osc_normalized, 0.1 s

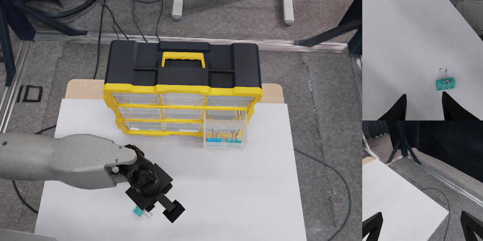R 440 -236 230, 93 2 -37, 2 -100 0, 89. L 335 59 133, 4 -23 -97, -100 -9 -2, 40. Camera 293 -88 948, 26 31 -91, 76 -65 0

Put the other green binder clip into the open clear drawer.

[0.000, 0.000, 0.000, 0.000, 0.000, 0.000, -1.00, -0.022, 0.002, -0.024, -0.011, -0.003, 0.017, 0.09]
